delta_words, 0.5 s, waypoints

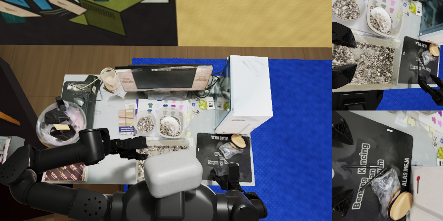R 305 1334 120, -3 82 57, 100 0 5, 88. L -97 1159 186, 52 85 6, 11 0 -99, 33. Camera 1381, 0 95 32, 100 0 0

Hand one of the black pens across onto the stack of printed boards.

R left 3 down 22 away 11 tipaway 0 close 64 L right 0 tipaway 0 close 1
